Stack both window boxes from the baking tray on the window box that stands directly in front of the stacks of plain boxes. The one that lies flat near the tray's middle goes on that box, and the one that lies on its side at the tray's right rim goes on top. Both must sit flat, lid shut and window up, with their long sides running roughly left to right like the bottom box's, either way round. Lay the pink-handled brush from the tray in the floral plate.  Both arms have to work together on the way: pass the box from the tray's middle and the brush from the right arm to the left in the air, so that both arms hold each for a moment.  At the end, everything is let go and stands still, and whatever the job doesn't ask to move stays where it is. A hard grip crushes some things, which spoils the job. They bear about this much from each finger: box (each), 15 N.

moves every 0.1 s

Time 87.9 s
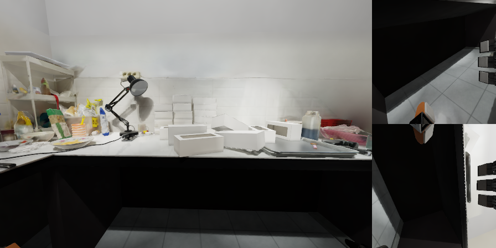C507 R611627325501536593406532489114e634642226 L393636343498535594594469513121e358630273 E500508

R500478500 L520485505507504499500 B500500498
R500458501 L540470509514509499500
R499451501 L547466507516511499500e500493509
R499451501 L548466504516511500500e495491508
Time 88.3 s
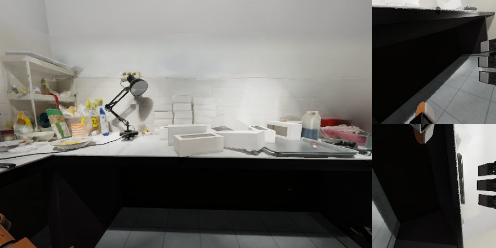C507 R611610325501536593406531489114e639639224 L409625347509517598595467497121e360629277 E500508

R499451501 L546468501516511500500
R500451501 L545469500517512500500
R500468501 L529481499511508500500
R500482501 L516489499507504501500e494494502
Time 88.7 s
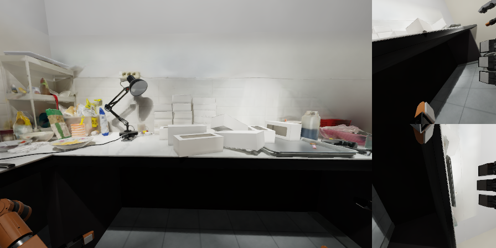C507 R610592325501535594406532489114e643637223 L424615347522497598593470478121e363627282 E500508

R500487501 L511493499505503501500e489493499
R500487501 L510493499504503501500
R500487501e495501495 L510493498504503501500
R500487500e494501493 L510493498505503501500
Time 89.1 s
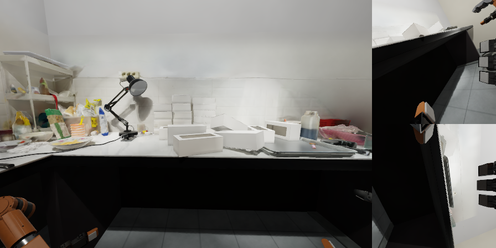C507 R611587325501536593406532489114e644636222 L427612347525492596593473474121e361625282 E500508

R500487500 L511493498505503501500
R500492501 L508495499503502500500
R500493501 L507496499503502500500e497496501
R501489501 L508495499504503501500e496496502
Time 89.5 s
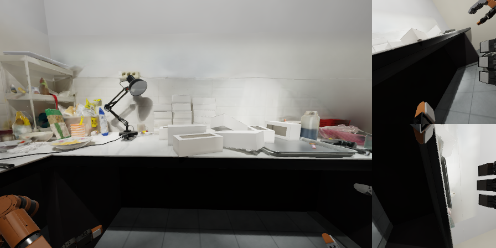C507 R610582325501536593406532489114e643637221 L431611348528487595592475470121e361625283 E500508

R501487501e493502495 L508494499505503501500
R500487501e491503494 L509494499505503501500
R501488501 L509494499505503501500
R500487501 L509494499505503501500
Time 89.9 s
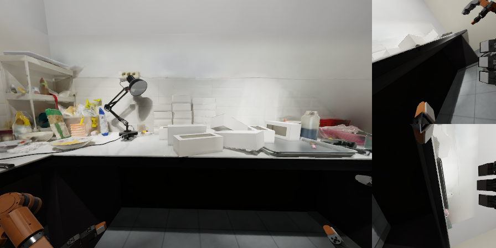C507 R610576325501535593406532489114e640637220 L434608348531481593591478465121e362624285 E500508

R500487501 L508494499505502501500
R500492500e482505488 L506496499503502501500
R501493500 L506497499503502501500
R501489501 L507495499504502501500
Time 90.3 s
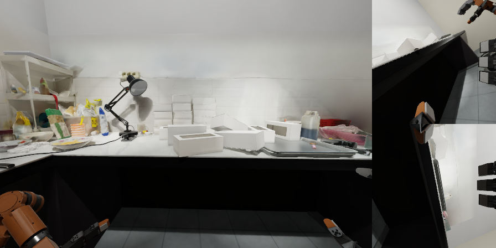C507 R610572325500535594406532488114e633639215 L436607348533477591591481462121e363624286 E500508

R502489501 L508494500505503501500
R503490501 L508494500505503502500
R503490501 L508495500505502502500
R504489501 L508495500505502501500
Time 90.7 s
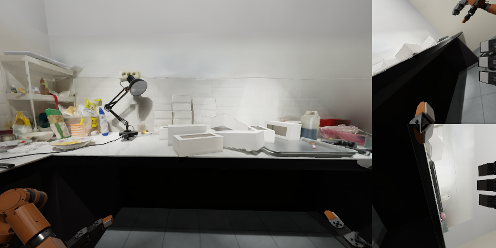C507 R609565325499534594406532488114e595640206 L439604349536470588590486458121e364622288 E500508

R504489501498503500500 L508495500505503501500
R503494501498503500500 L505496499503502501500
R501483502 L511477502509503503500
R501472502 L520457505516506504500
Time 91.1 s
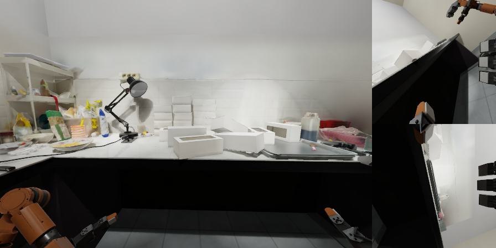C507 R609563324503535594406532490114e581638205 L443602350542462582588494452121e364622290 E500508

R501467502502501500500 L522446508518506504500
R501480501498500500500 L513468504510503503500
R501479501497499500500 L512469504510503503500
R500472502501500500500 L518456508515505505500
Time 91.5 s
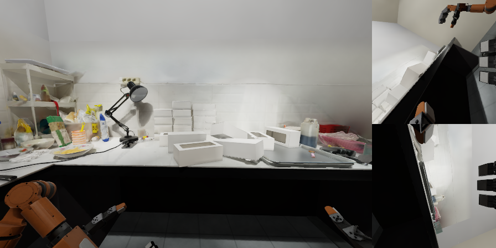C507 R610560326501534594406533489114e582637208 L450594353548449571585508448121e368617294 E500508

R501480501498500501500 L512469505510503503500
R501479500 L512469505511503503500
R501471501 L518457507515505505500
R501467502502501500500 L522446509518506506500
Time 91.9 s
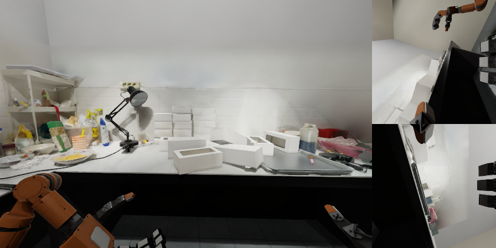C507 R608557331501533594406533490114e580635214 L455585362555439557581524446121e368610304 E500508

R501479501498500500500 L513468504510504504500
R501479501497500500500 L513468503510504504500
R501473502500501500500 L520456504515506506500
R501480501498500500500 L513467504511504504500
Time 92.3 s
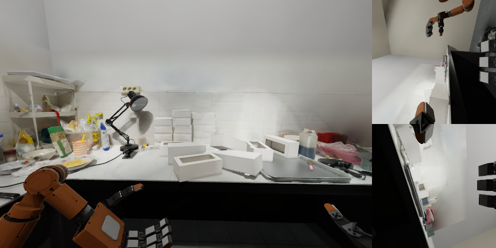C507 R608559326503534594406533491114e578637210 L461582361563434541575538446121e370608307 E500508

R501479500 L512469502510504504500
R500472502501501500500 L519458502514506506500
R500480501499501501500 L513468501510504504500
R501479500 L512469500509504505500e499463506
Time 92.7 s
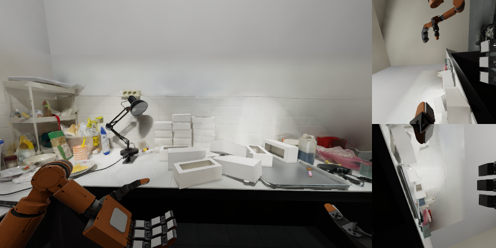C507 R611560327502534594406533490114e582639210 L469580362569433527569551449121e375605308 E500508

R501471501 L517458500513507508500e503452513
R501468503501500500500 L517450501516507508500
R501479501497500500500 L509470500509504505500
R501479500496500500500 L508471500509504505500
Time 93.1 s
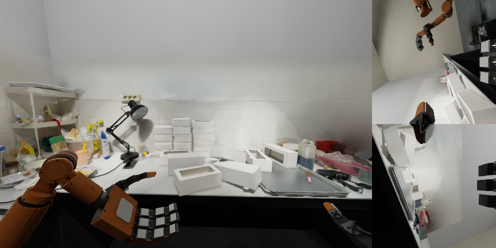C508 R608562327502534594406532490114e579641211 L472576362577437509559566454121e374600311 E500508

R500472502500500500500 L509461500513506509500
R501480501498500500500 L505472501508503506500
R501479500497500501500 L505471501509504506500
R501471501 L503461502513505509500
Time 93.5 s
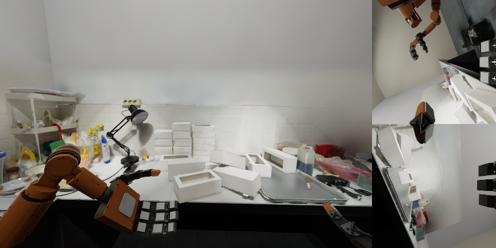C507 R612560331501534594406532490114e584638213 L478571365584446495549579462121e378594316 E500508

R500467502502501500500 L500451506516504509500e507455509
R501479501497500500500 L500472502509503506500e506476501
R501479501496499500500 L496472504509502506500
R501472502500500500500 L493460506514503509500
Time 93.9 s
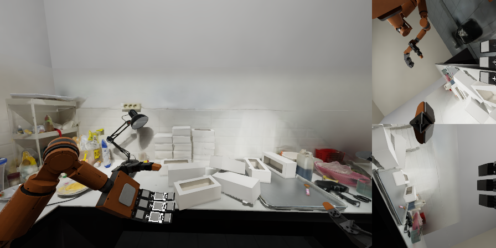C507 R610557328502534594406533490114e581637211 L475565365589457482538589474121e377588315 E500508

R501479500498500500500 L495469505509501505500
R501478500497500500500 L494470505509502506500e502475500
R501471501 L489461507514503510500e502468503
R500467503501501500500 L485449512517501509500
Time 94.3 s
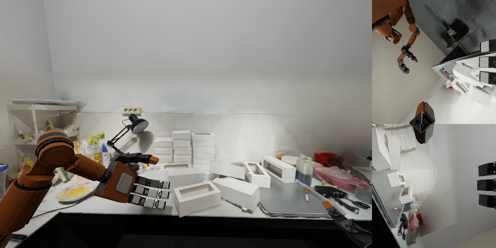C507 R608558327502533594406533490114e580639211 L469561368592471473527596490121e374586315 E500508

R501479501497500501500 L492470506509501505500
R501479500496500501500 L491470506509501506500
R501473501500501500500 L486459508514503509500e498470501
R501479500498500500500 L489468507510501505500e503482499
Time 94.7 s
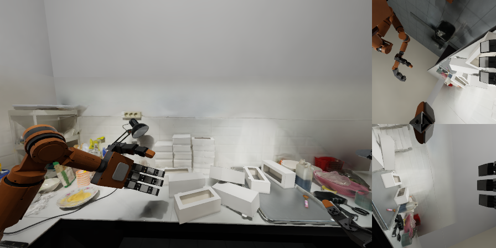C508 R608562325502533594406533490114e580643209 L463560369594486468518598507121e371587311 E500508

R501479500497500501500 L490471507509500505500
R500472502500500500500 L486459508513502509500
R501480501498500500500 L489467506509501505500
R501479501 L489469505509502505500e498481498
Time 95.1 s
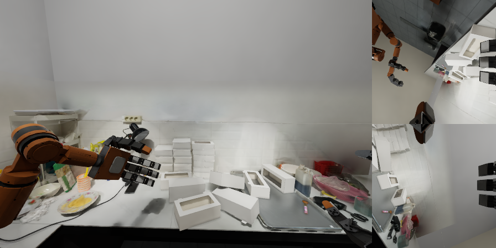C507 R606560330503534594406533491114e576640215 L457555379593499463509598520121e366585318 E500508

R501471501 L486459508513503508500e499476500
R501468503501501500500 L484449511516502508500
R501479501498500501500 L491470505509501505500
R501478500497499501500 L491470505509501505500
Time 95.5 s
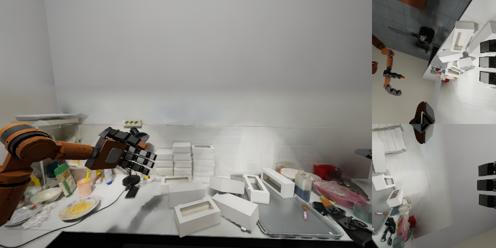C508 R608560328502534594406533490114e579641212 L453550378592515463500593537121e366585313 E500508

R501472502500500500500 L488461508514503509500e499477499
R500480501498500500500 L492469506510502505500e503485498
R501479500 L494472506509502506500
R501471502501501500500 L492462509514503510500
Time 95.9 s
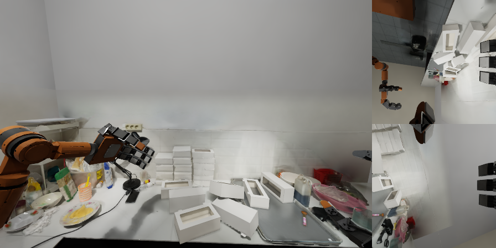C507 R609558329502534594406532490114e580639213 L451545382587532463491585552121e366586313 E500508

R501481502 L494470506510502505500
R500495501 L500491500
L502501498e507503502
R501502501 L502500498e507503502
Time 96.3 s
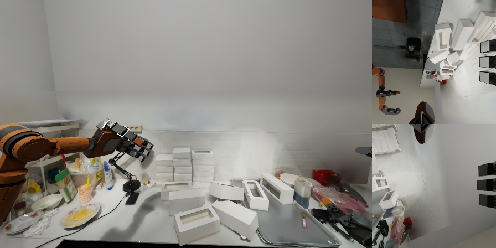C508 R610559327502532595406533490114e582642212 L450544381586536465489581557121e366588310 E500508

R501502501 L502500498
L501500498
hold
E500686
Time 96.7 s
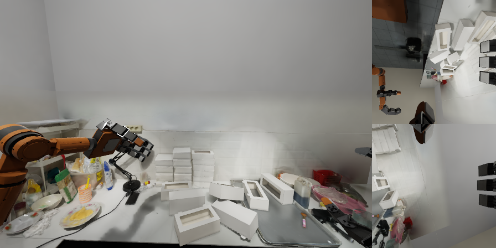C508 R610559327502533594406533491114e582642212 L450545381586536465489581557121e367588310 E500512

E500686
E500642
E500571
E500517
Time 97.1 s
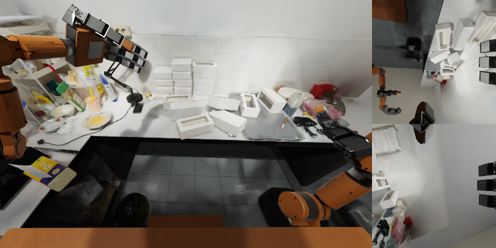C544 R609554319503533594406533491114e579637205 L449539374586536464490581557121e365583304 E500545

hold
hold
R500501502e501500500
R501506508498498501500e504501502
R502512516495496502500e508503503
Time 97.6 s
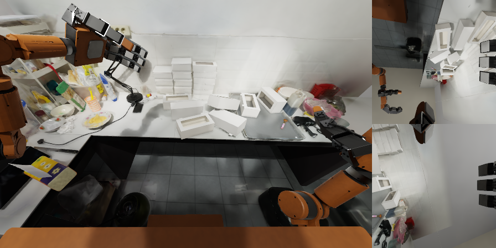C544 R609555321502534594406532490114e580637205 L449539374586536464490581557121e365583304 E500545

R502518524492494502500e512505506
R501524530490492503500e515506509
R499530535489491504500e519507511
R497534540487489504500e522508514
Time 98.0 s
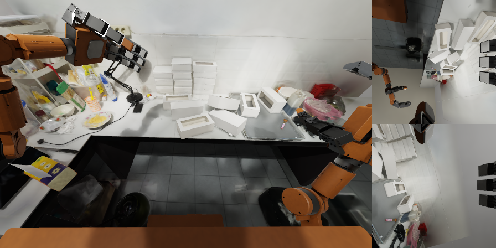C544 R609567335487549586407524473114e587640209 L449539374586536464490581557121e365583304 E500545

R495537542486487503500e525508517
R492541544485486503500e528507519
R489542542484485502500e530506520
R485542539483483502500e532504521
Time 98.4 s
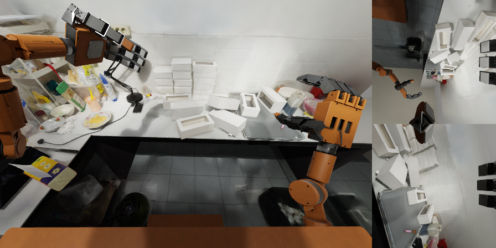C544 R605585354469567567415511449114e599643217 L449539374586536464490581557121e365583304 E500545

R483541535483481501500e534503522
R480539530483480501500e535501523
R480536523483480499500e536498523
R478530514484479500500e535496523
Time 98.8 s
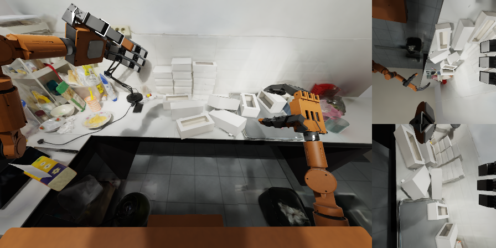C544 R598600364454579541430497428114e612643226 L449539374586536464490581557121e365583304 E500545

R478525507486478499500e535494523
R482522500487479496500e536491522
R479511490488477499500e536489521
R485508485490478496500e533487520
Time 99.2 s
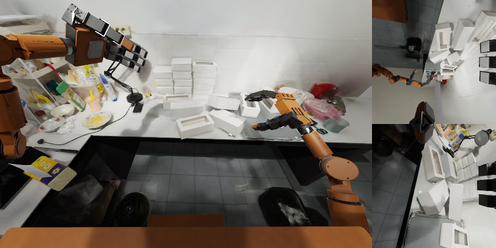C544 R588610364449586504460481410114e628639236 L449539374586536464490581557121e365583304 E500545

R488501479492478496500e532486519
R491495473493478497500e530485517
R495494470494479496500e528484514
R498490469496481496500e526484512
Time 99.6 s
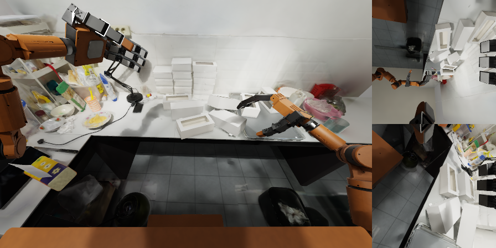C544 R584609352457588480488473405114e640633243 L449539374586536464490581557121e365583304 E500545

R500488468498482496500e524484510
R503488469499484497500e520485508
R504488470499486497500e517487506
R504489474500488497500e514488505
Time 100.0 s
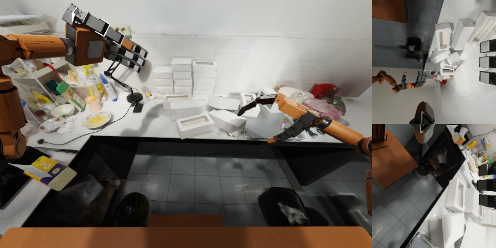C544 R585605339467590470508471405114e648627246 L449539374586536464490581557121e365583304 E500545

R504491479500491497500e511491504
R504493485500493498500e508493503
R503496492501496499500e504496502
R501498497e502499500
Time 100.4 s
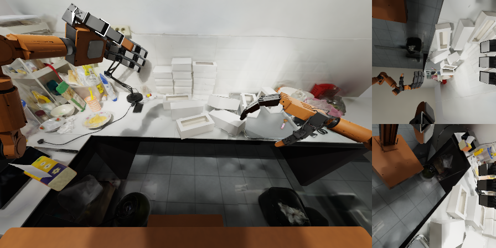C544 R587602334472591468516471405114e651624247 L449539374586536464490581557121e365583304 E500545

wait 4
B504497502
B507494503
B511490504
B514488504
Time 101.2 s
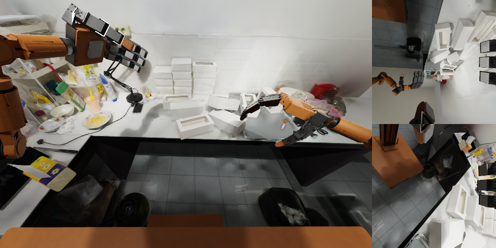C544 R592599336473591468517472406114e658621251 L454536374587536466489581557121e371580302 E500545

B515487505
B516486506
B516486506
B516486506
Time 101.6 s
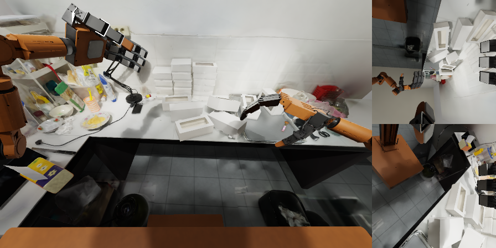C543 R587600340472591468515472405114e651622253 L449537381586536464490581557121e365580311 E500545

B516486507
B516486506
B516487506
B515487506
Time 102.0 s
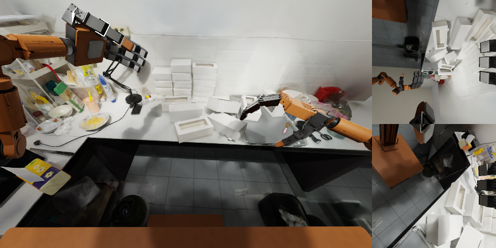C544 R585601343472591468516472406114e650623256 L447538382586536465489581557121e363581311 E500545

B515487506
B515486507
B516486506
B516486506
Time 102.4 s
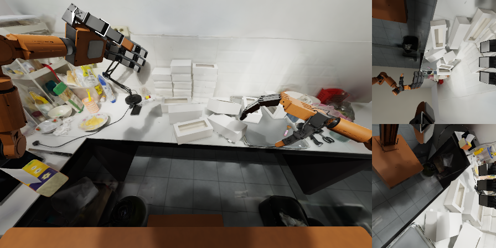C544 R589599338472591468516472406114e654621251 L451536378586536464489581557121e367580307 E500545

B516486506
B516486506
B516486506
B516487507
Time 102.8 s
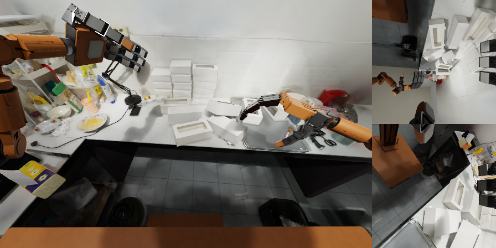C544 R588600338473591468517472406114e654622252 L450537377586536465489581557121e367580305 E500545

B515487507
B515487506
B515486506
B516486506
